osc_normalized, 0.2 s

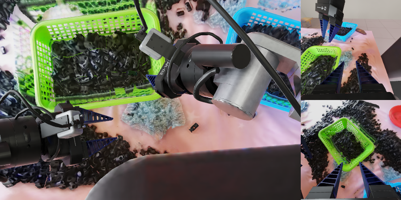R 378 -17 167, 34 51 -79, 83 -55 0, 55. L 253 85 155, 12 -88 -46, -99 -14 0, 39. Camera 139 13 1017, 19 -1 -98, -8 -100 0

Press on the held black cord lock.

done
